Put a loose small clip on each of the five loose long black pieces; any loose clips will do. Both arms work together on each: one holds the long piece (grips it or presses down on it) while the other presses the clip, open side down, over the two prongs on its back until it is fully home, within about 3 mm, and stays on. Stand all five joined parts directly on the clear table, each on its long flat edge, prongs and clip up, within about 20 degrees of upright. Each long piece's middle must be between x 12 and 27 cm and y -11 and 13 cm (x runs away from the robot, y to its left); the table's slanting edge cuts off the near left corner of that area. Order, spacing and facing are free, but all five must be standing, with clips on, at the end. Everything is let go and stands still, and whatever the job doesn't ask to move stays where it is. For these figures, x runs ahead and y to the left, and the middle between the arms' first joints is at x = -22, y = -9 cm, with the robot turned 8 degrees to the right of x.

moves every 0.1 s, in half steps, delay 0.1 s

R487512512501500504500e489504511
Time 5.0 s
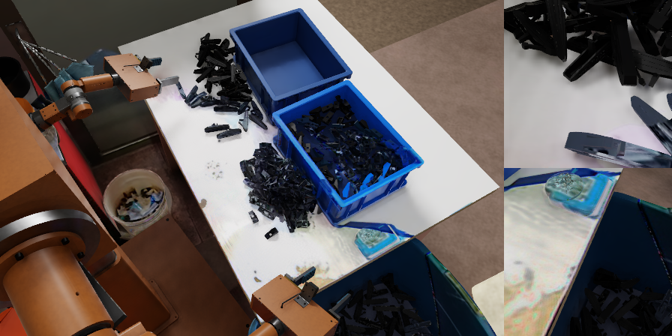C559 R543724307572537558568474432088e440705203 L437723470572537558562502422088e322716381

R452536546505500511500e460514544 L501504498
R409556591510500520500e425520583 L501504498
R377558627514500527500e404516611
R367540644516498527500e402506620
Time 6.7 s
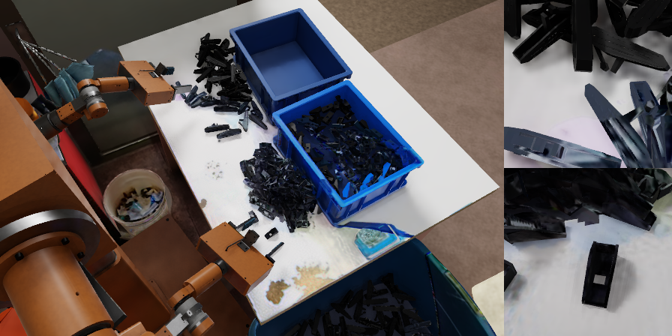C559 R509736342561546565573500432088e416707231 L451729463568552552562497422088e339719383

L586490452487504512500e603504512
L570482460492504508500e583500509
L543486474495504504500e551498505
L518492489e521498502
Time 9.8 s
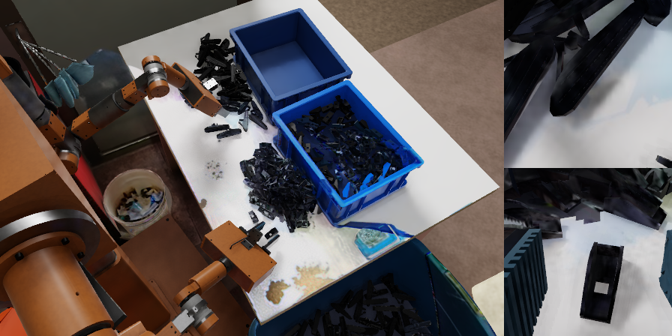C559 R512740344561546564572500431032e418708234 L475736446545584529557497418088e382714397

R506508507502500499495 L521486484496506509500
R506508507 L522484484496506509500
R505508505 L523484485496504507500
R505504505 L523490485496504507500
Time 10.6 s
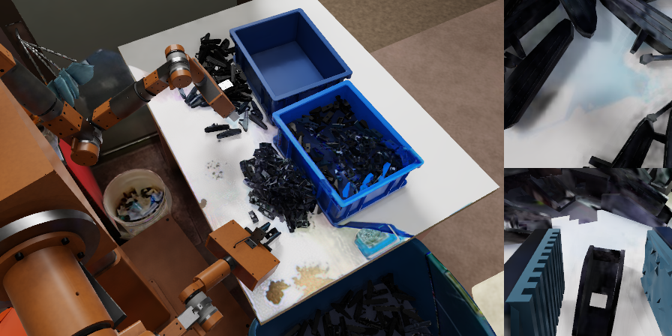C559 R514743346562545564572499431028e420710236 L484732439535592520551500414088e397707400

R502502501 L520496488496504507500
R502504501 L520494490498504507500
R503504503 L522498488496506509500
R505504503 L525496485496506509500
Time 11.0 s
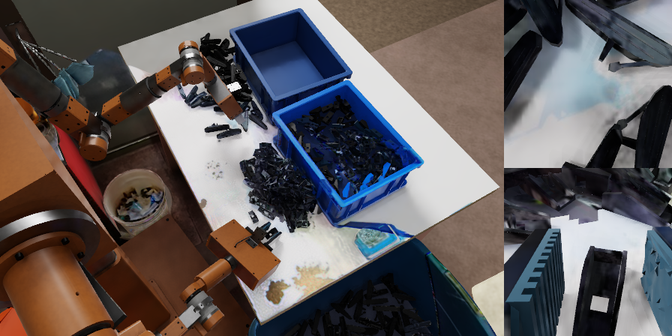C559 R514743347562545564572500431028e421710236 L488732437529594516548500412088e403703401

R503502503 L518496491498504507500
L516496491498504507500
L516498489496504507500
L518496489498504507500
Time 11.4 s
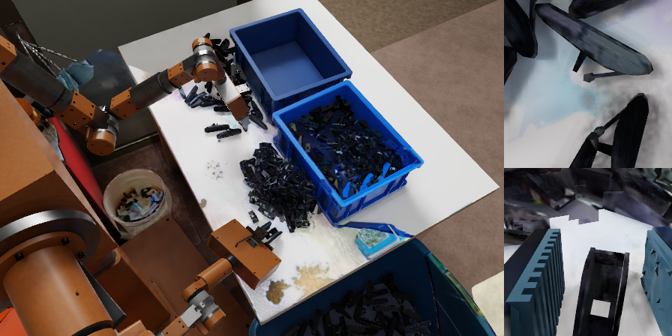C559 R515744347562545564572500431028e421710236 L492732434524596513545500411088e409699402

L514498492
R500500500500500500480 L507498496e504494515
R500500500500500500480 Le499498519
R502500499500500500489
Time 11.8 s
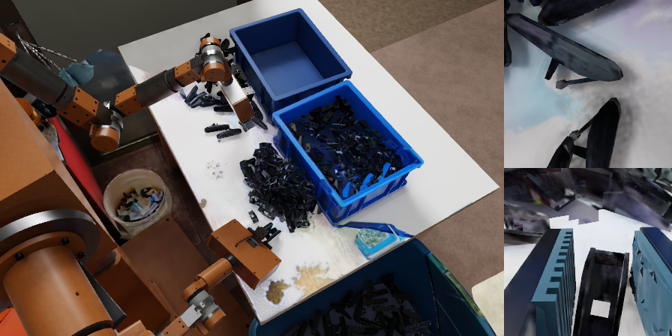C559 R515744347562545565572500431013e421710236 L494732432523597511544500410088e411697403

hold
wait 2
R498494499500500500504
R497488497
R497488497
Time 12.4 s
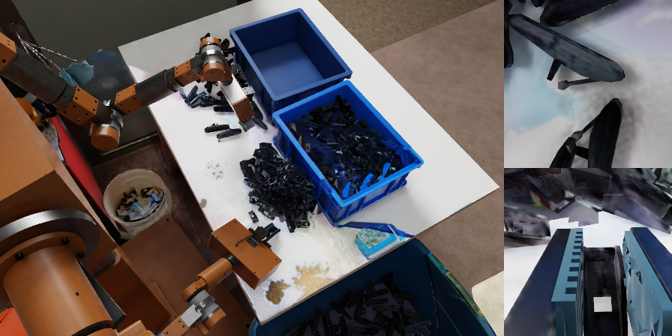C559 R515743347562545565572500431013e421710237 L494732432523597512544501410088e411697404

R497488497
R497490497
R498492499
R499492498
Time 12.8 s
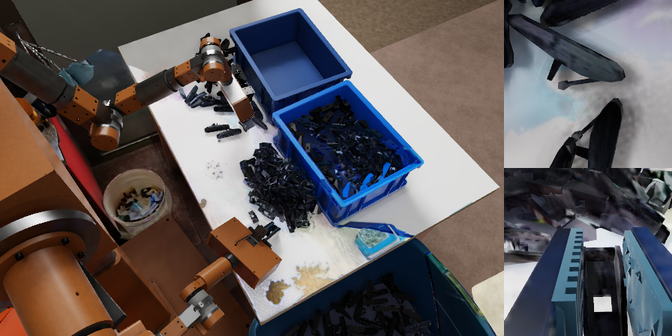C559 R515740347562544565572500431013e420710236 L494732432523597512544501410088e411697404

R499490498
R498490499 Le499498513
R498490499 Le497498513
R499490498
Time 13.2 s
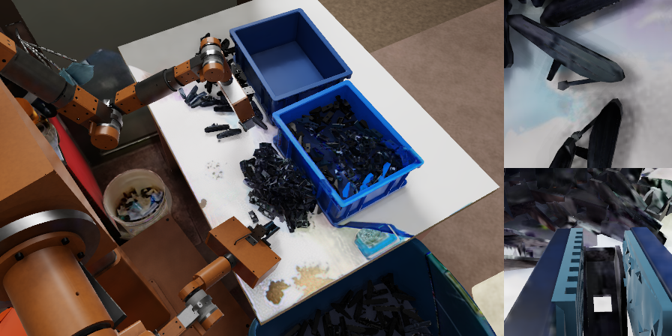C559 R514738347562544565572500431013e420710236 L494732433523597512544501410088e411697405

R499490498
R498490499
R498490499
R499492498
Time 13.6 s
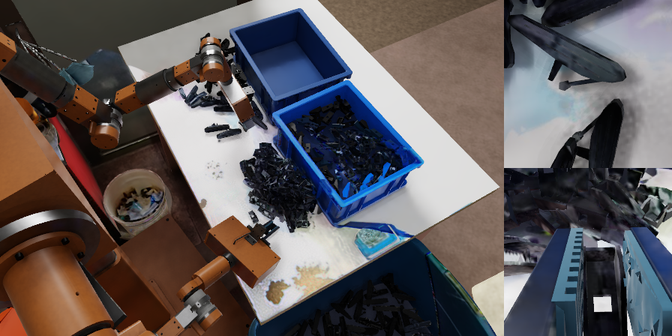C559 R514736346562544565572500431013e419709236 L494732433523597512544501410088e411697406

R499494498
hold
hold
hold
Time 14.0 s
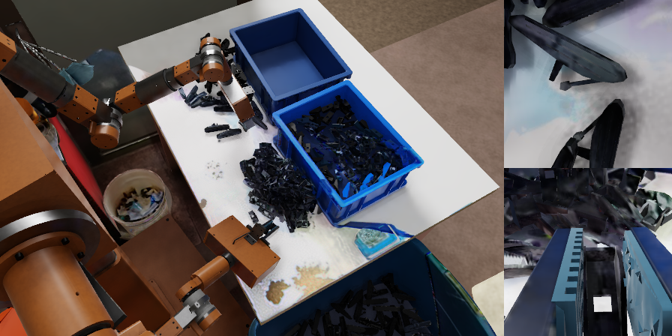C559 R514735346562544565572500431013e419709237 L494731433523597512544501410088e411697406

hold
R499500498489500511500
R497502497477500523500
R500494500475500523500
R498498499475500523500
R499496498475502523500
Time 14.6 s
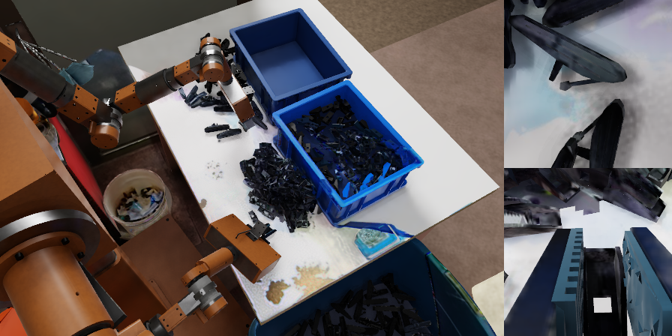C559 R511738344552565556573500431013e420710248 L494731433523597512544501410088e411697406

R498496499476502525500
R498496501478500525500
R498498501477500523500
R498498501475500523500
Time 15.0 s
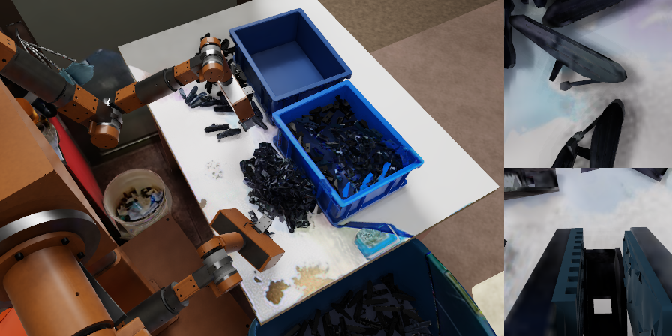C559 R510738343539583541573500431013e426711268 L494731433523597512544501410088e411697406

R496498501476500525500
R498498501475500523500
R498498499475500523500
R498498501475500523500e577494556
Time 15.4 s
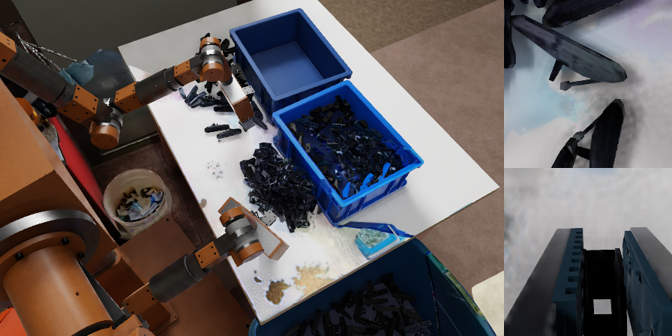C559 R509739341522595523573500431013e438709285 L494731433523597512544501410088e411697406

R498500501475500523500e581494546
R503498497480500518500 L496512501498500501470
R502498499485500514500 L494524500498500501470e488508508
R499500498487500512500 L492528500500502500479
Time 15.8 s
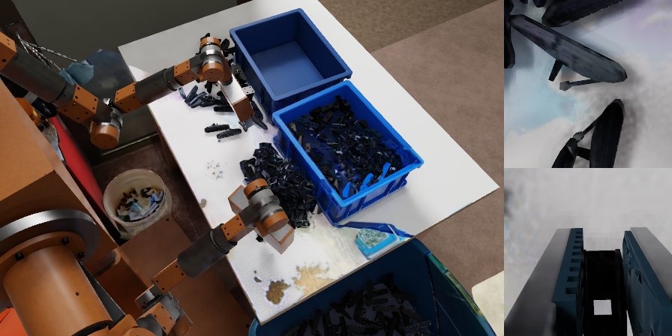C559 R507740341505600505573500431013e452707296 L494733433523597512544500410067e410697406

R499500498489500511500 L490526501501502502492
R499502496485500514500 L491526498
R498502494480500518500e553490521 L496528499
R501500496483500515500e550490517 L494526500
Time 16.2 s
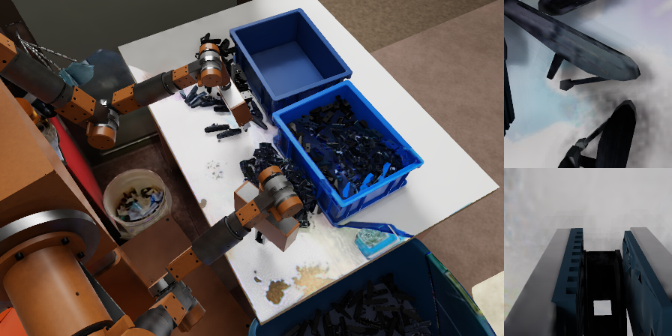C559 R506740339493600493573501431013e460705301 L493738433523597511544500410061e407699407

R502502493480502518500 L498522501
R496502495475500523500 L502522501
R497500497475500523500 L502518501
R496502495475500523500 L501514502
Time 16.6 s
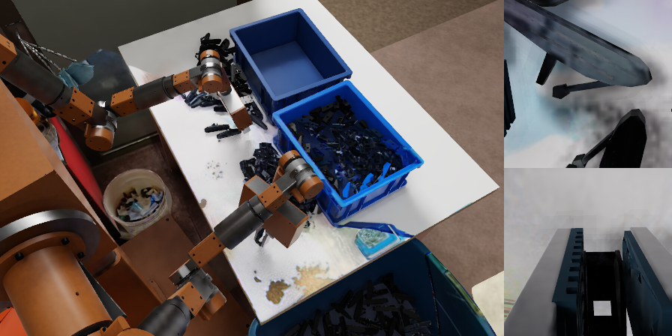C559 R505741338480596479573500432013e468702305 L493742433523597511544500410060e406700407

R497502497479500520500 L501512502
R499504498484500517500 L502512499
R499508498489500511500 L502506499
R501512498491500506500
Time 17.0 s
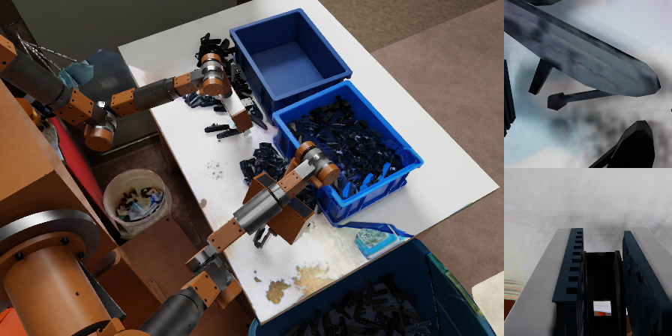C559 R505742337467588466573501432013e476697309 L493744433523597511543500410060e405701407

R500512500 L498500501499500498470
R498512499 L498500501499500498470
R498510499 L500500500500500500480
R498508501 L500500500500500500485
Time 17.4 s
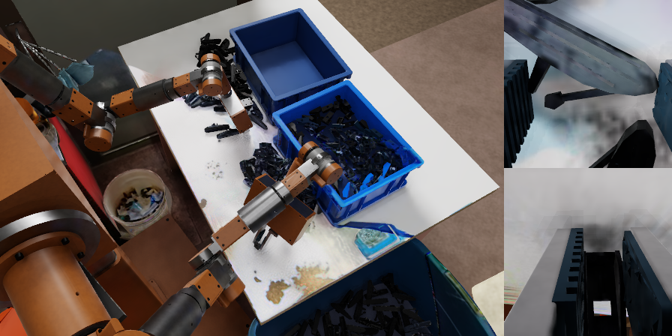C559 R505744337465586463573500432013e478696310 L493745433523597511543500410046e405701407

R500504500500502500519 L500500500500500500486
R500500500500502500519 L500500500500500500486
R500500500500500500512 L500492500
L500484500
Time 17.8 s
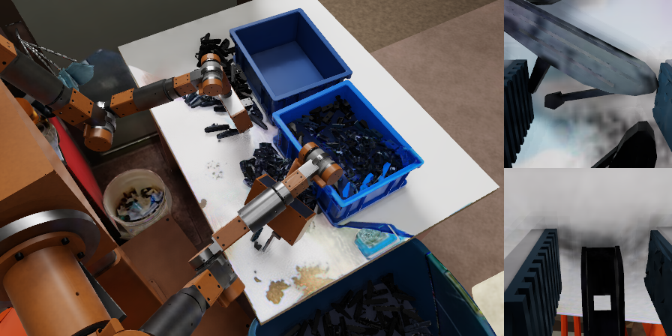C559 R505744337465586463573500431031e478696310 L493744433523597511544500410046e405701407

L502484499
L502486499
L500486500
L500490500
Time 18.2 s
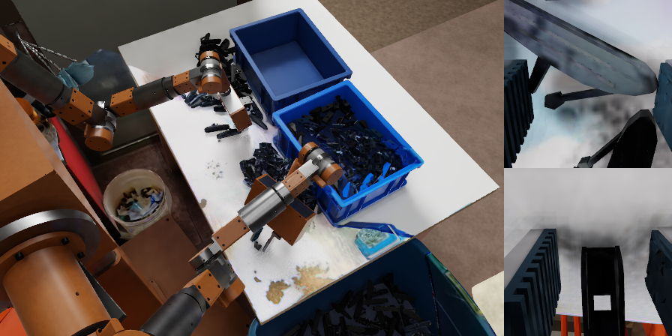C559 R505744337465586463573500431031e478696310 L492742433522597511544500410046e406700407

R501488502 L500486500
R503476503 L499478498
R504474505 L499472498
R506476507 L500474500
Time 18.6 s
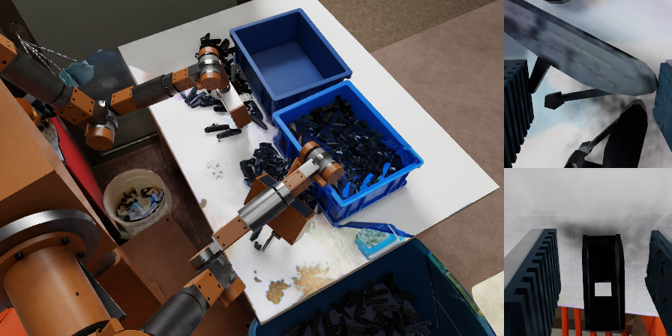C559 R505741337464586463572501431031e478696311 L492738433522597511544500410046e407700407

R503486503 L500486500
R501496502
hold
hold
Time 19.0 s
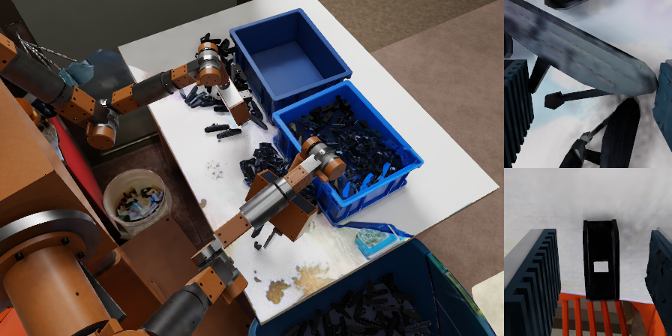C559 R505740338465586464572501431031e478695311 L492736433522597511544500410046e407699407

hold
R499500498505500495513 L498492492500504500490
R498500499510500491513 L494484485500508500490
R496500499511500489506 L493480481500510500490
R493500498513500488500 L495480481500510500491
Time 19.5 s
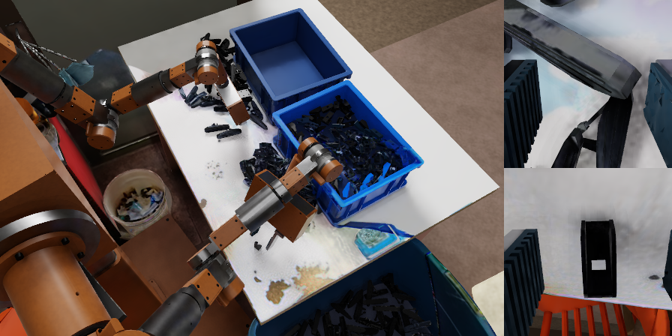C559 R505739338469589468572500431044e476697310 L491733432523597511541501409037e407699407

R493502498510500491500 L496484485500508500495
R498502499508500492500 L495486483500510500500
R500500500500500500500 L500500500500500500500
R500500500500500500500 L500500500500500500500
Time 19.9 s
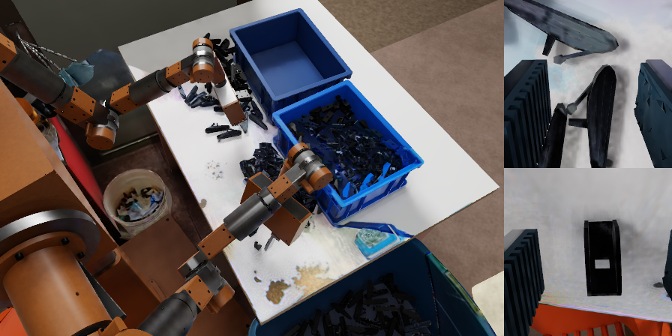C559 R504739338474593473572500431044e472700307 L490730428523597509535501406032e408699407

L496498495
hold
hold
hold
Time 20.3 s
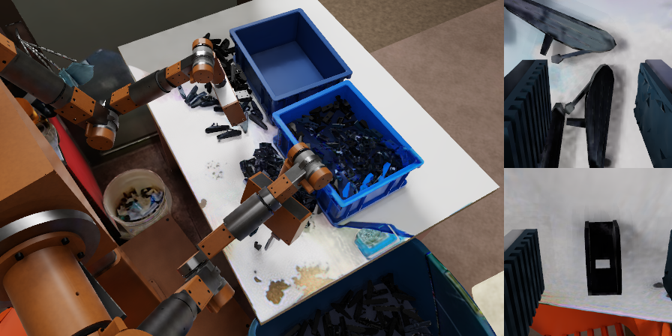C559 R505739338475593474572500431044e471700307 L490730428524597509535501406032e408699406

R499500498507500494500 L501512504500498500527
R499500498511500489500 L504522507500496500527
R497500497513500488500 L502526508500494500518
R495500497513500488500 L502528508500494500506
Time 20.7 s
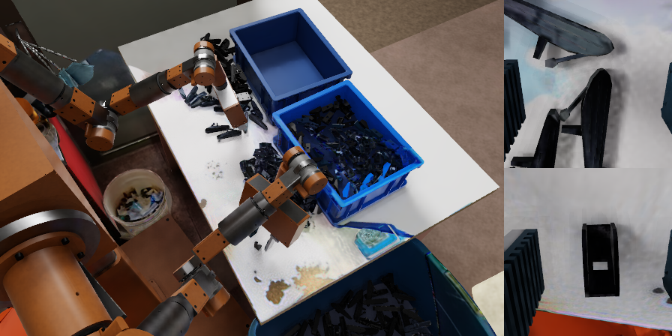C559 R505739337481596480572500431044e468702305 L491733428524597509536500407058e407700406

R497500497508500492500 L502518506
R497500497510500491500 L501518504500496500500
R497500497515500486500 L502524506500494500500
R495500495518500483500 L502528506500494500500
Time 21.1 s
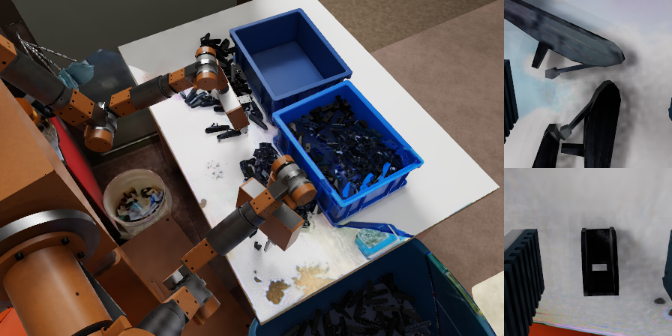C559 R505739337489599489572500431044e462705301 L492738429523597510539500408058e406700406

R495500497511498489500 L501518504
R495500495515500486500e472520464 L501516502
R495498495523500479500e452526447 L505520503
R494500487525500477500 L503520503
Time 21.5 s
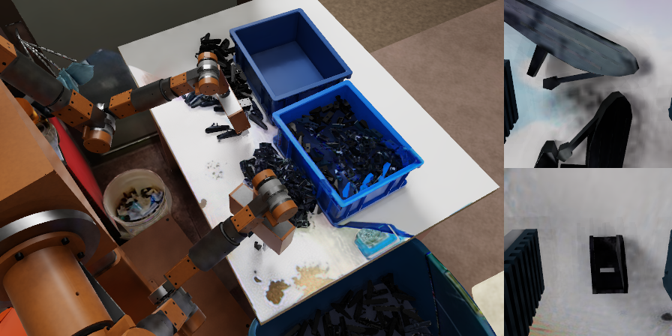C559 R504738337500600501573501431044e455708295 L492741430524597511540500408058e405701406

R494500487526500474500 L502516501
R492500488526500474500 L502512501
R489500489527500476500 L501512502
R489500489527500476500 L501506502
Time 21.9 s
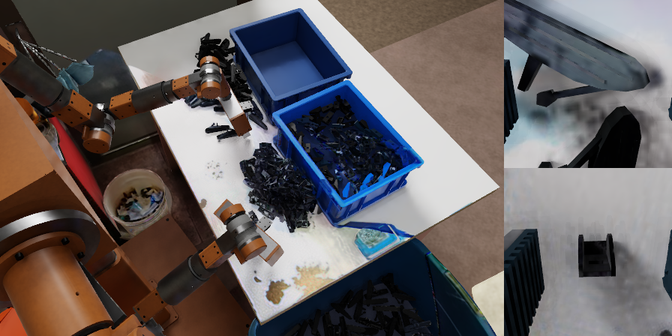C559 R504738336519596521573500431044e441712280 L493745430524597511540500408058e405701406

R491500488524500475500
R491500488524500475500 L500500500500498500472
R488502487527500476500 L500500500500498500472
R488504485525500477500 L500500500500500500481
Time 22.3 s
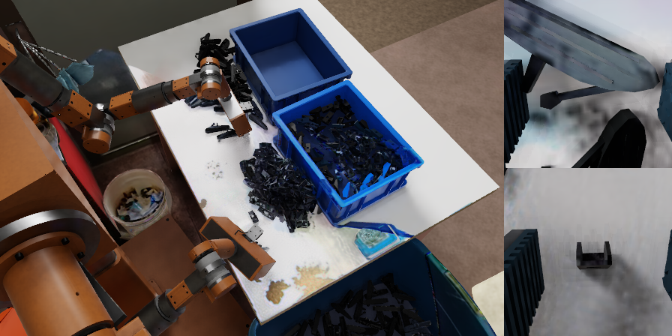C559 R503737335539582542572500431044e425712255 L493745431523597511541500409046e404702406

R486504485525498477500 L500500500500500500485
R486502487524498475500 L500500500500500500485
R488504485524500475500 L500500500500500500485
R487506489518498483500 L499492498
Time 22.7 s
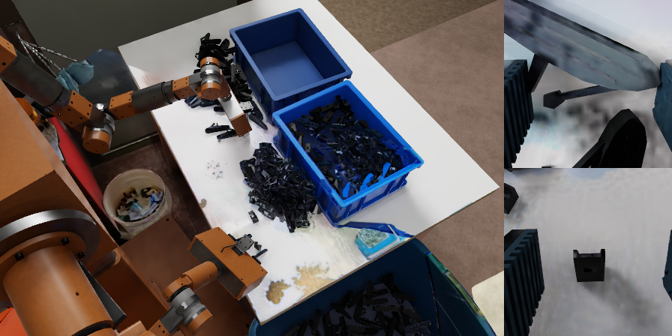C559 R502735333554562557572500431044e417707232 L493745431523597511541500409046e404702406

R489506491509498489500 L499486498
R494502493510500491500 L502484499
R496500495510500491500 L502486499
R496502495508500492500 L500486500
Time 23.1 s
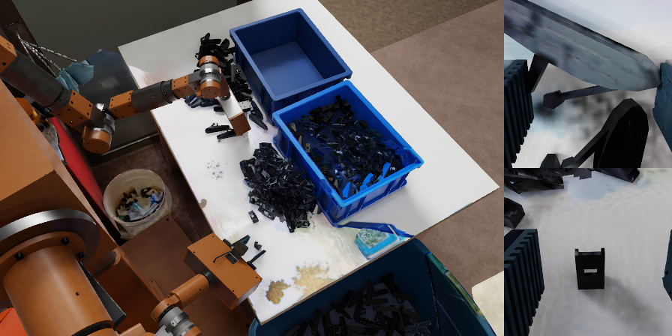C559 R501736332559552562573500431044e415703221 L492744431523597511541501409046e405701406

R497502497505500495500 L500490500
R498502499 L502492499
L500492500
L500490500
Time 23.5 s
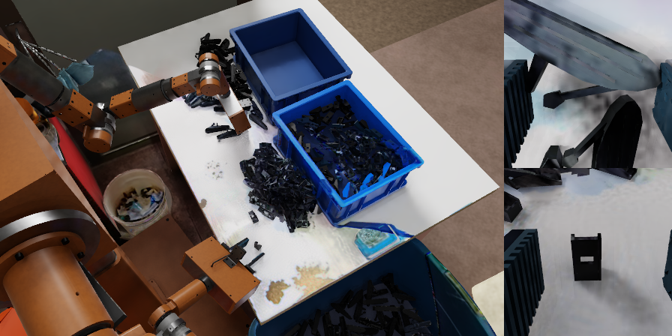C559 R501736331560550563572499431044e414702219 L492742431523597511541501409046e405701406

L500490500
L500490500
L499490498
L500490500
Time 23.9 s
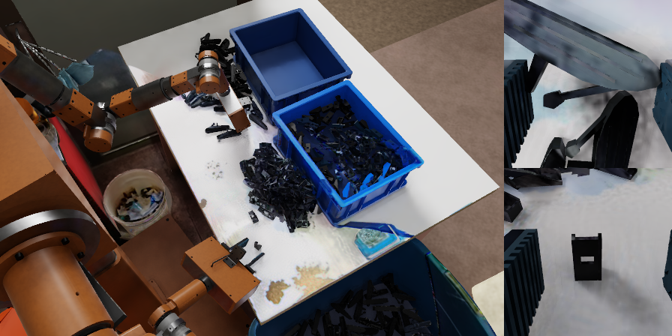C559 R501736331560550563572499431044e414702219 L492740431523597511541501409046e406701406

L500490500
L500490500
L500490500
L500490500
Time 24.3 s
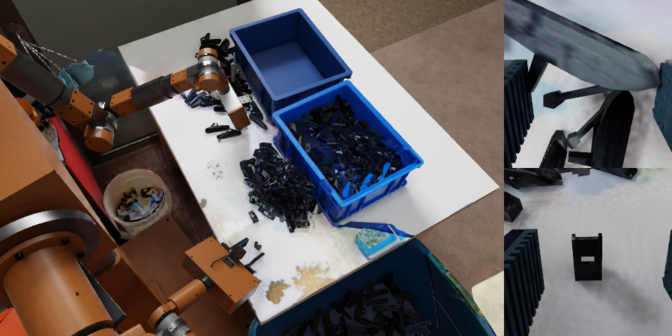C559 R501736331560550563572499431044e414702219 L492738431523597511541501409046e406700406

L500494500
hold
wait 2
L494496491500504500490
L487492483500510500490
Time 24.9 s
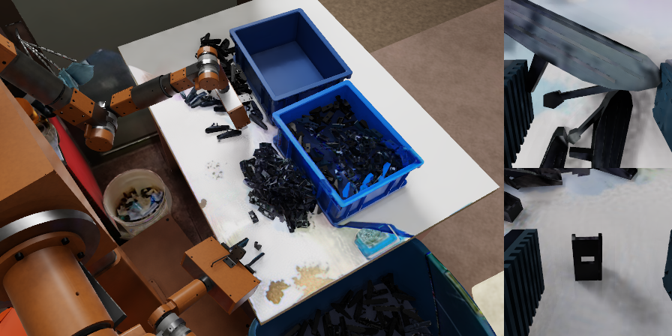C559 R501736331560550563572499431044e414702219 L492736430523597511541501409046e406700406

L486490479500514500490
R498500501 L484490478500514500490
L490494486499508498490
L489496484499508498490
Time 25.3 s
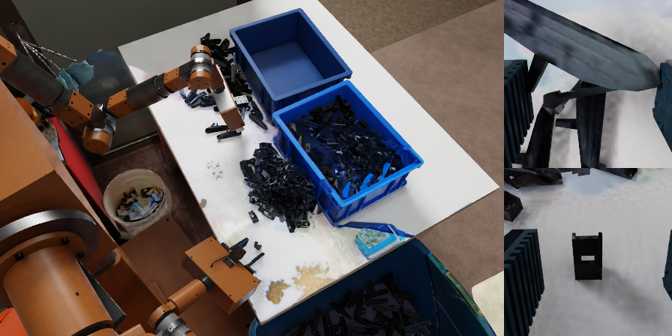C559 R501736331560550563573499431044e414702219 L489734426525597509533500405046e405701405

L486496479500512500490
L487496475500514500490
L487496476500514500490
L485496477500514500490
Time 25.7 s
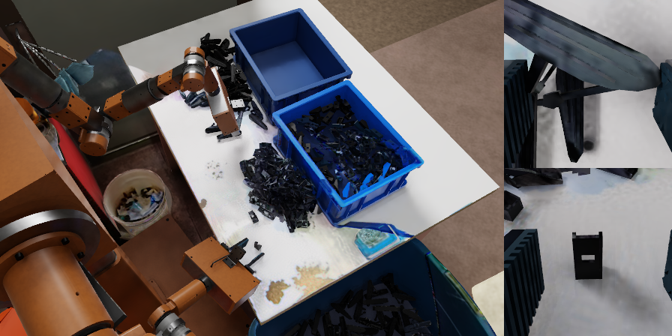C559 R501736331560550563573499431044e414702219 L487732421526596506523500403046e403703404

L487502476500514500490
L489508476500516500490
L489510476500516500490
L489510476499516498490
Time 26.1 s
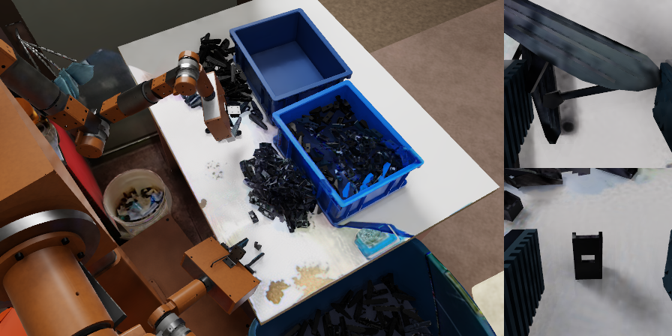C559 R501736331560550563573499431044e414702219 L484733416526596503512500401046e400705404

L492508479498512499490
L493512481498510501490
L493516481500512500490
L492520479500514500490
